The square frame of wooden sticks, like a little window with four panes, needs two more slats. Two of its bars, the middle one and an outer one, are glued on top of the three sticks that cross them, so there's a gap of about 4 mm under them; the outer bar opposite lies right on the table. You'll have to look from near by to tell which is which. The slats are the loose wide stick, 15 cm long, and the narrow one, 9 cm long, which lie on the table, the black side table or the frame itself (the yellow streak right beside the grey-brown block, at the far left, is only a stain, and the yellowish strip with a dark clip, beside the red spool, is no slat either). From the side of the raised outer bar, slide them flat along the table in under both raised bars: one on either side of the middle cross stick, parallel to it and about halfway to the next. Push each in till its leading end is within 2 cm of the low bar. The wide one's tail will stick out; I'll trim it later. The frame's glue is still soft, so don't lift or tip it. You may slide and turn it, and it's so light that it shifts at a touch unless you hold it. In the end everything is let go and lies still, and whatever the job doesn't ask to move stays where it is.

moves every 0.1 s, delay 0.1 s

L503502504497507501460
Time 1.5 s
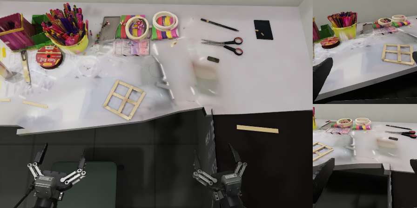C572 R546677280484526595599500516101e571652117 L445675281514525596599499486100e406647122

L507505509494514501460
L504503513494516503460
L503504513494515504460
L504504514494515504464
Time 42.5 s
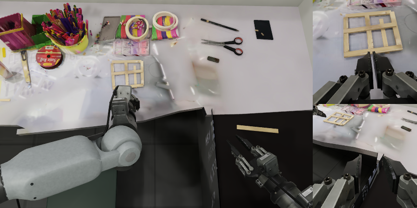C572 R563679284453545576585500553032e606644136 L481702330497568573600498505003e405616241

R525504508495491496500 L473487486501504500500
R524504507495491496500 L473488485501504500500
R524504507496490496500 L474488484502505500500
R522505507496491497500 L471490485502504500500e467493475
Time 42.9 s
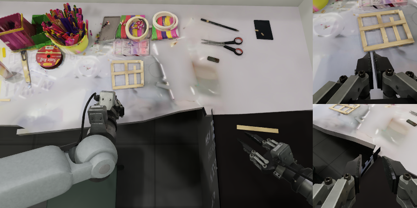C572 R572681286445552565576499565032e617637147 L468697325501566575600499500003e391612233

R522506507495491496500e525477529 L474491484501504500500e468493472
R522506507496489495500e524476532 L472491484501504500500
R522506507496490496500 L473490485501504500500
R523508506496491496500 L472491485501504500500
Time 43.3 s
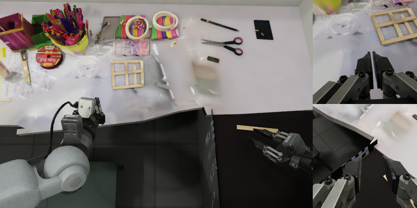C572 R579683288439559553565500576032e626629159 L457693319506565576600499494003e379607222

R524508506496490495500 L471490485501505499500
R523507507497491495500 L471492485501504500500
R523507508497491495500 L470491485501503500500
R523508507497490494500 L471491484501504499500e478490461
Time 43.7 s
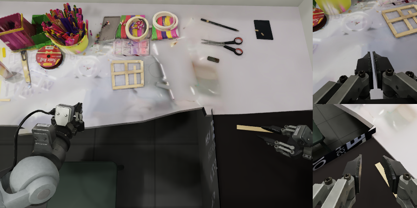C572 R587686289436566540553500585032e629625172 L446690313511564576599498487003e369601209

R522506509497491495500 L470492486502503500500e481491461
R521507509498491495500 L471493485501503500500
R522510509498490495500e497495536 L471493483501504500500
R521509508498491495500e498492535 L469493486502503500500
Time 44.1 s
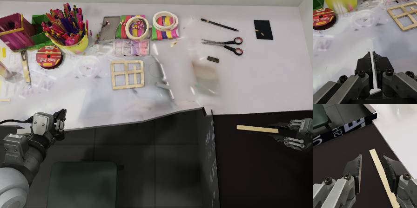C572 R596690291436572528539499592032e627625185 L434687307515562577598499481003e363596194

R523513507498490494500 L470496485501504500500
R522515507498490495500 L470497486501504500500
R520514508498492496500 L470498487501503500500
R513507506499496497500e500484521 L481499493
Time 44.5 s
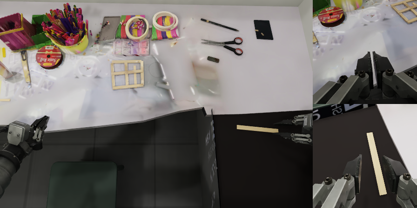C572 R604695294438577517524498597032e625624198 L423685301521561577597498475003e360591182

R510511502499497497500 L491501498
R508515501499497498500
R506515501499498499500
R506511501500498499500
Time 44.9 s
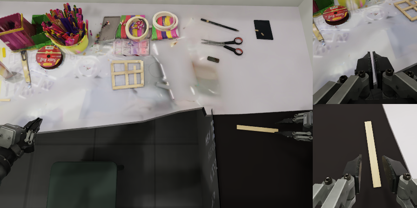C572 R607700295440579514521498598032e623621204 L421685301521561577597498475003e359590179

R505509501
R503508501499499499500
R503507500499498499500e499492510
R503507500e499491510
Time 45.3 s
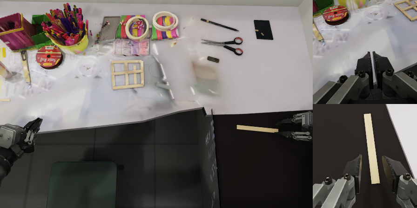C572 R608703295440579512518498598032e622621208 L421685300521561577597498475003e359590179

R506508500499499498500
R504506501
R501503501
hold
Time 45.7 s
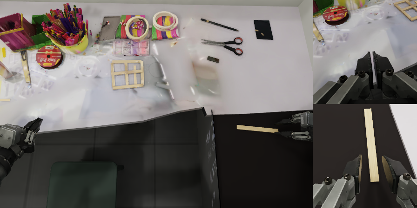C572 R609706295441580511517499599032e621619211 L421685300521561577597498475003e359590179

hold
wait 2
R500507501
R499513503500499500500
R498515503
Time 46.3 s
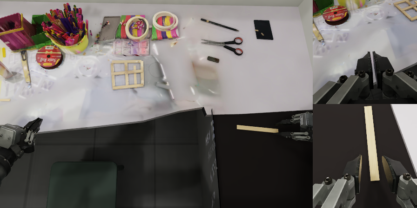C572 R609709295441580511516499599032e620620212 L421685300521561577597498475003e359590179

R499513503
R500510502
R500508502e497496508
R501507501e498495507
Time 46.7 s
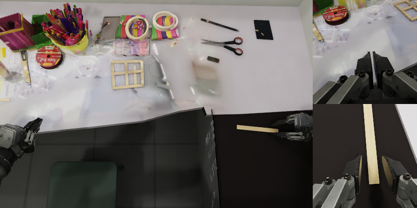C572 R608713297440579511516498599032e617621216 L421685300521561577597498475003e359590179

R503507498
R500505500
R499505502
R499505501
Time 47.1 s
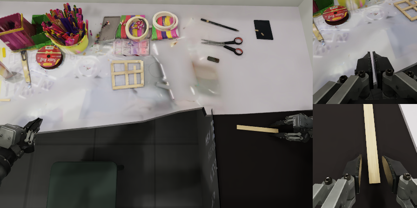C572 R609715296441580510516499599032e616621217 L421685300521561577597498475003e359590179

R500505501
R500504500
R500504499
R500504498
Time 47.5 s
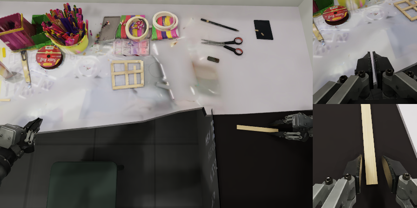C572 R609715297441580511516498599031e615621218 L421685300521561577597498475003e359590179

R500504498
R500504497
R500504497
R500504497
R500504497
R500504497
R500504497
R500504497
R500504497
R500504497
R500503497499499499469
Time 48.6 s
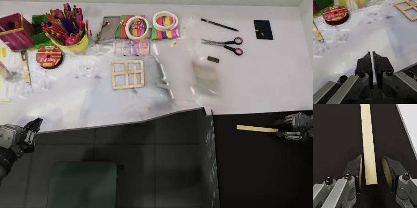C572 R609715297441580511516498599031e615621218 L421685300521561577597498475003e359590179

R500502497499499499469
R499502497499499500480
R499502497499500500486
R500502498499500500486
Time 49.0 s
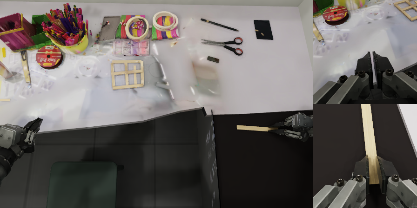C572 R609716297441580511516498599014e615621218 L421685300521561577597498475003e359590179

R500502498500500500486
R500502498
R500502498
R500502498
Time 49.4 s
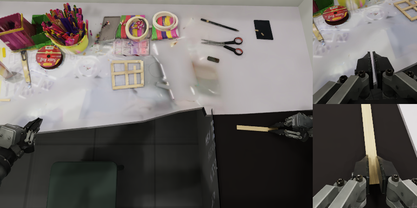C572 R609716297441580511516498599014e615621218 L421685300521561577597498475003e359590179

R500502498
R500502498
R500502498
R500502498
R500501498
R500501498
R500502499
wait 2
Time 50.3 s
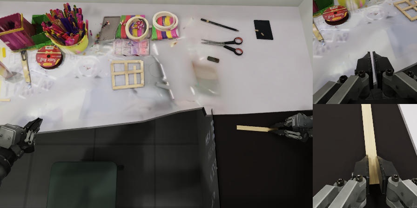C572 R609716297441580511516498599014e616621218 L421686300521561577597498475003e359590179

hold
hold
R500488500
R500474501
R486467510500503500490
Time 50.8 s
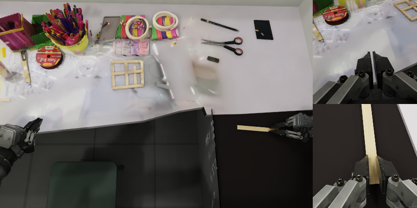C572 R610712296442581510516499599009e618619215 L421686300521561577597498475003e359590179

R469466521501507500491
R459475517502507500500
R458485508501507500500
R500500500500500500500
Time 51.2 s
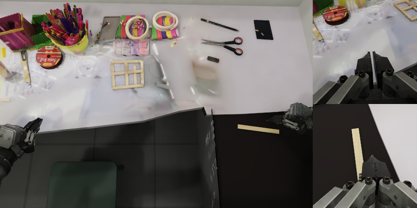C572 R598702303445581519530499595000e624616208 L421686300521561577597498475003e359590179

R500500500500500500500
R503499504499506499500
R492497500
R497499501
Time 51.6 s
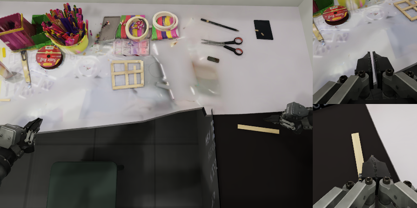C572 R598702302445581518530499595000e625615206 L421686300521561577597498475003e359590179

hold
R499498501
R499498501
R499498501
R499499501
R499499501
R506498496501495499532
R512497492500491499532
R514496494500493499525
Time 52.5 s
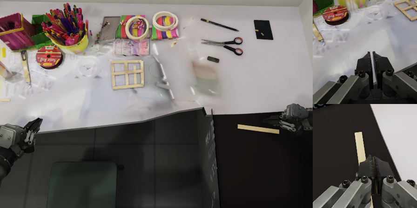C572 R600702300444582514523499597024e625615207 L421686300521561577597498475003e359590179

R511500497500495499508
R509504496500496499500
R506505497500497500500e499494507
R506504497500497499500e499493507
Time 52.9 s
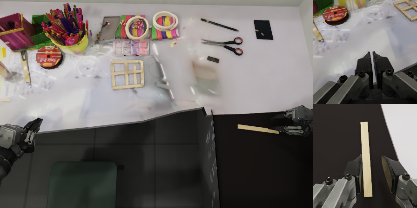C572 R604703298444582511517499599031e623615210 L421686300521561577597498475003e359590179

R508504497500497498500
R505502498500497499500
R505503497500497500500
R504501499
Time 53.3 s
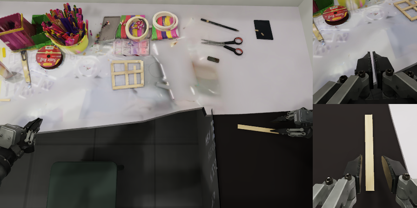C572 R606705297445583508512498599031e623614212 L421686300521561577597498475003e359590179

R502500500
Re500494503
Re500494503
hold
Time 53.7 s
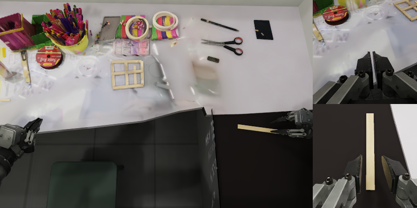C572 R607705296444583508512499599031e622613213 L421686300521561577597498475003e359590179

hold
R500498502
hold
hold
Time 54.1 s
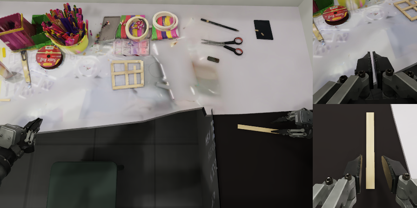C572 R607705296444583508512498599031e622613213 L421686300521561577597498475003e359590179

hold
R500507500
R501513500
R500517499
R501516499
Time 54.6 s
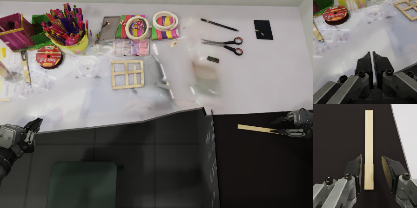C572 R607708297444583508512498599031e621614214 L421686300521561577597498475003e359590179

R501513498
R501510498
R501509498e497498506
R501508499e497497506
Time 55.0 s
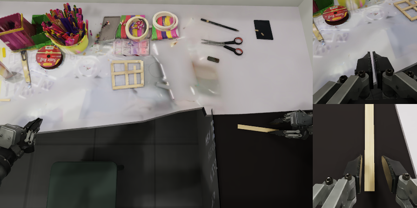C572 R607712297444582509512498599031e620615216 L421686300521561577597498475003e359590179

R502507498
R501506500
R500506500
R500507499
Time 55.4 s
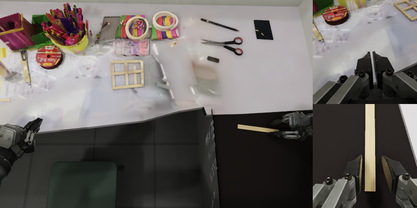C572 R607715297444583508512498599031e619615217 L421686300521561577597498475003e359590179

R500505499
R499503499
hold
R499501499
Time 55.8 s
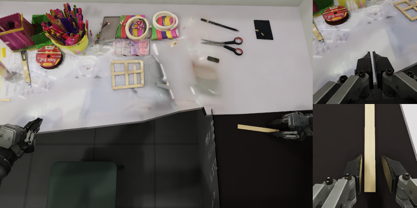C572 R607715297444583509512498599031e618616218 L421686300521561577597498475003e359590179

R500501499
R500502499
R500501499
R500501498
R500501498
R500502498
hold
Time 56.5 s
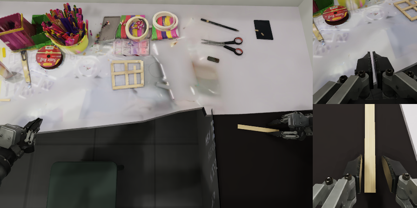C572 R607715297444583508512498599031e618616218 L421686300521561577597498475003e359590179

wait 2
R500501499500500500469
R500501499500500500469
R500501499499499500479
R500501499499499500487
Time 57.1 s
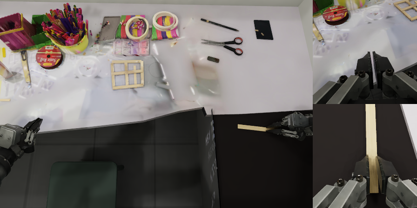C572 R607716297444582508512498599014e618616218 L421686300521561577597498475003e359590179

R500501499500500499487
R500501499500500499487
R500501498
hold
